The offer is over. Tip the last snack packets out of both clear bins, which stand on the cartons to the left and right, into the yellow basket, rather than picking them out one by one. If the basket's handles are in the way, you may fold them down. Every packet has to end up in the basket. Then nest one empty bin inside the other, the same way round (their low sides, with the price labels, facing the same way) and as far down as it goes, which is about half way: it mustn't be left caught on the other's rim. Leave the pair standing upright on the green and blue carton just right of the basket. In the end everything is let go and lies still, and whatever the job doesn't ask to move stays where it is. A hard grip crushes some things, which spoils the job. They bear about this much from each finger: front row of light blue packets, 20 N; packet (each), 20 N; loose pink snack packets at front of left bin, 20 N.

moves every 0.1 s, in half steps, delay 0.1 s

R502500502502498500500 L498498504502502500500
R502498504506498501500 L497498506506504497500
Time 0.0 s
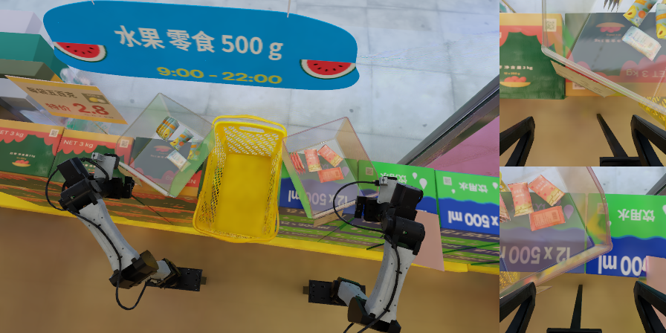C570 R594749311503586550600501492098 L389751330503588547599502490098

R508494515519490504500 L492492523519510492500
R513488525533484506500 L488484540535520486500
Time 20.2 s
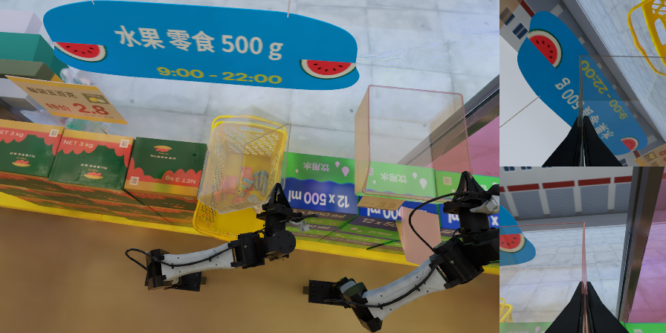C570 R631689315510503599599506490003 L518717318511506599444583501003

L505458511491496402498
L509474513490498394498
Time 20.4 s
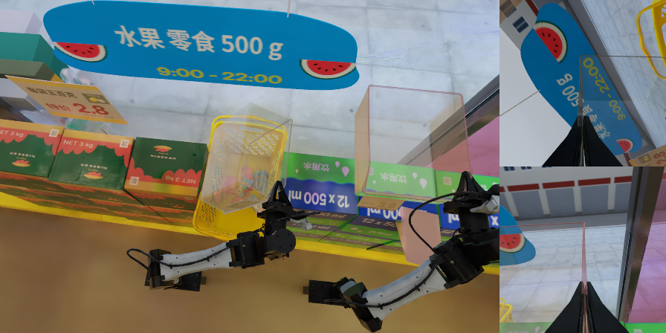C570 R631689315510503599599506490003 L518713318511505599455589501003

L512488515488498391498
L514492517488500391498
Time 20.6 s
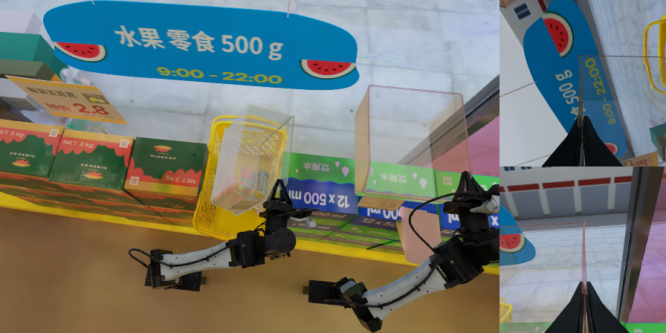C570 R631689315510503599599506490003 L519712318512505599476597498003

L512482519487498385498
L512474521487498383498
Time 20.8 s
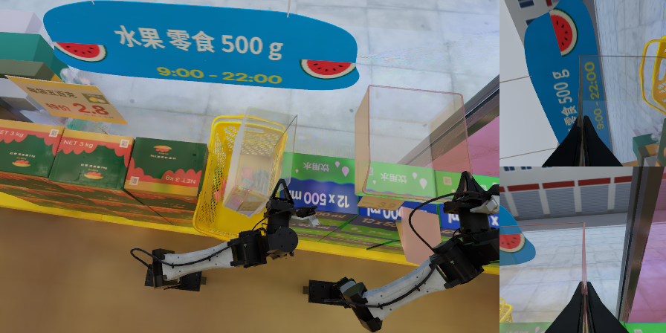C570 R631689315510503599599506490003 L521711319513505599490599496003

L510472521487498381498
L510474521487498379498
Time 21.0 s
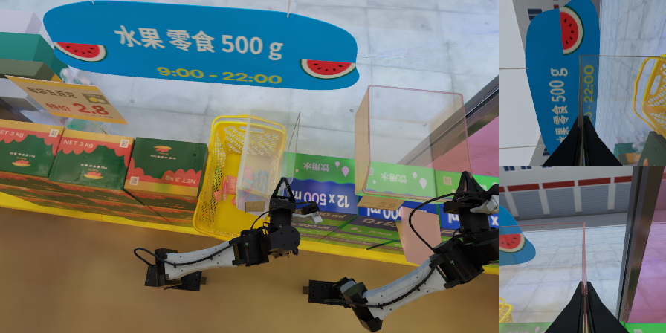C570 R631689315510503599599506490003 L522709320513505599514599493003

L512488521487498379498
L514498521486498377498
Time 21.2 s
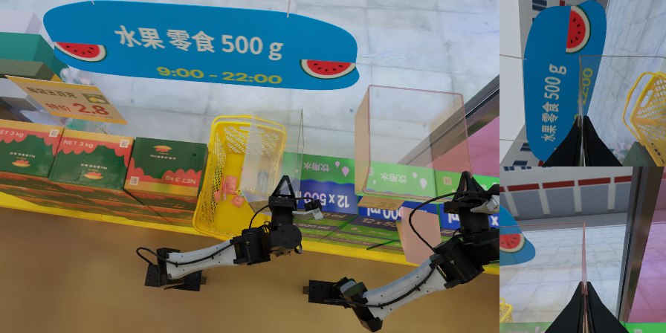C570 R631689315510503599599506490003 L523708320513505599528596492003

L519512522486500373498
L521520522486500371498
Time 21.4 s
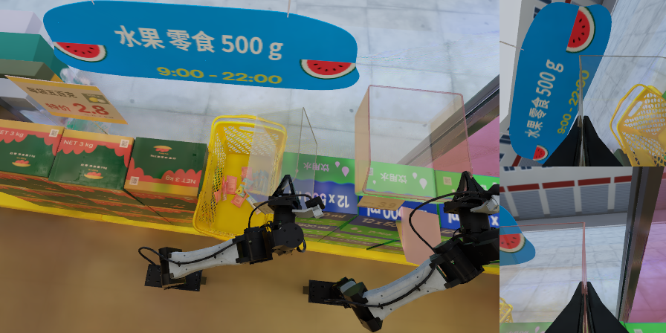C570 R631689315510503599599506490003 L525709321513503599551585490003

L520542520484500371498
L526568521482502375498
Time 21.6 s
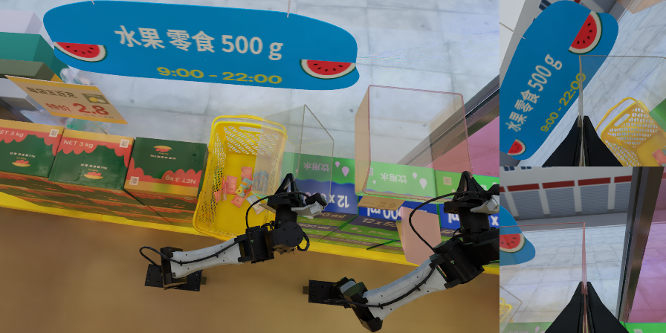C570 R631689315510503599599506490003 L527711322514503599568573489003

L531592523482502375498
L531602523482502373498
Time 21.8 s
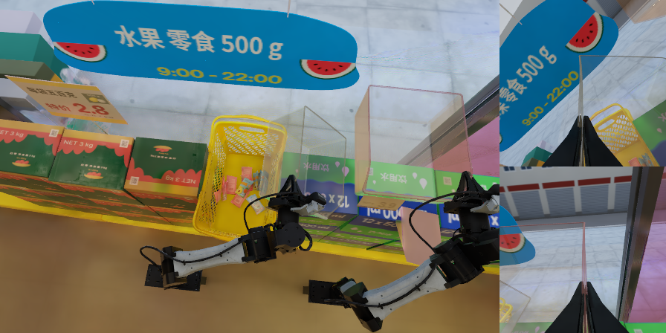C570 R631689315510503599599506490003 L528716322514503599577562488003

L528604521482504375498
L526600519485504379498
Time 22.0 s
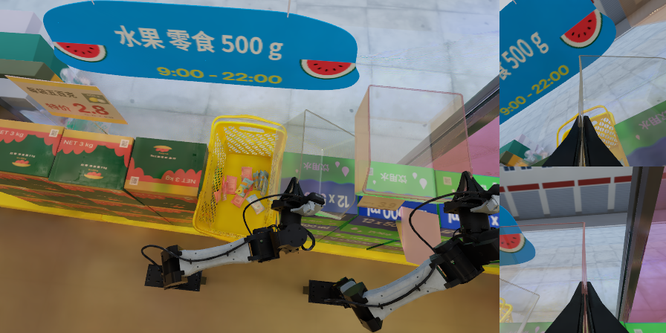C570 R631689315510503599599506490003 L531725323514503599587548486003

L518576518485504387498
L512558517487504397498
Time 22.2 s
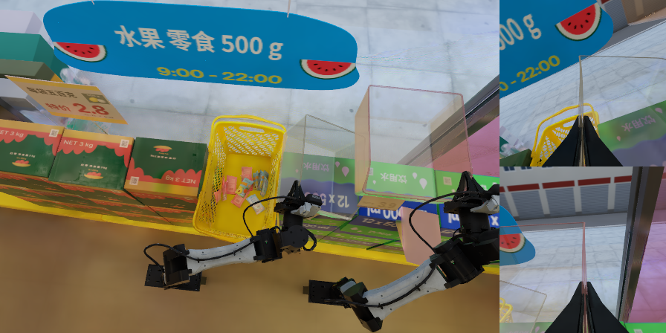C570 R631689315510503599599506490003 L534734323515502599593534485003

L504530514488504411498
L500514514489502421498
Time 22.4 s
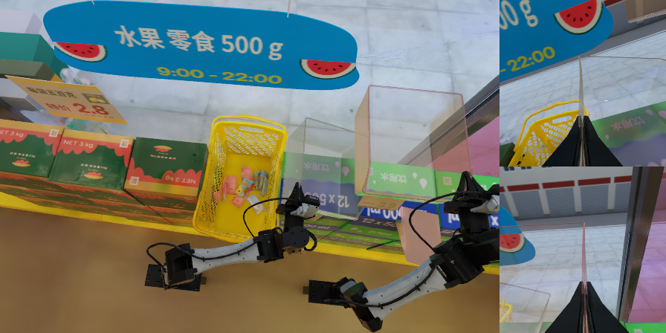C570 R631689315510503599599506490003 L535737324515503599595526485003

L497504512492504428498
L495498513492502430498
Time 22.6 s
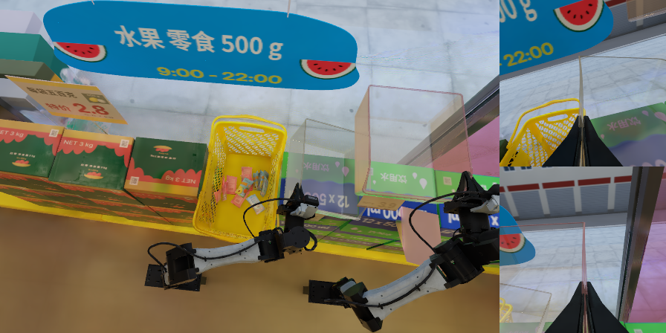C570 R631689315510503599599506490003 L535738324515503599596524485003

L495496513493502432498
L495496511493502434498
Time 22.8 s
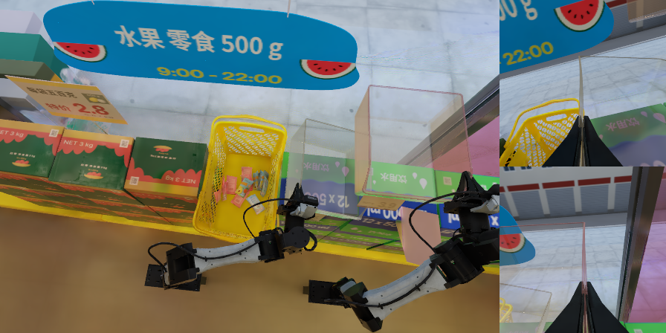C570 R631689315510503599599506490003 L535738324515502599596522485003

L495496513493502436498
L495496511493502438498
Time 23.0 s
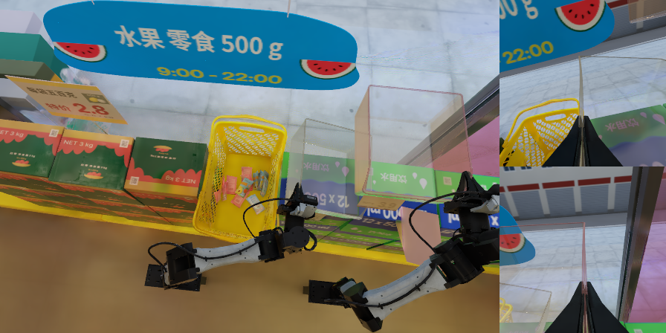C570 R631689315510503599599506490003 L535738325515502599597520485003

L495494507492502445498
L498492500492504449498
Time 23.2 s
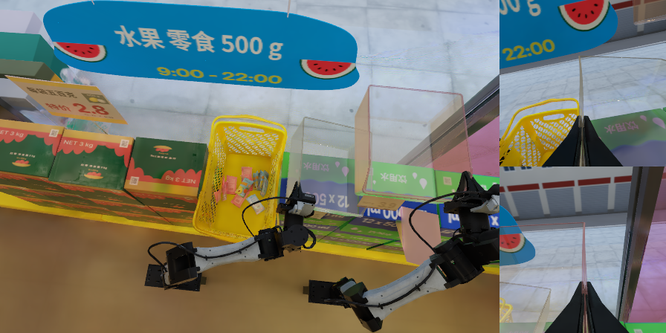C570 R631689315510503599599506490003 L534739326514502599598515485003

L500490496495504452498
L498488496495502456498
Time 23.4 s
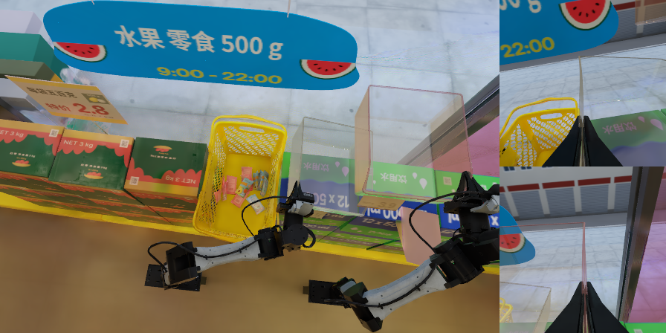C570 R631689315510503599599506490003 L535740326516502599598512484003

L496486496496500460498
L494484497496500464498
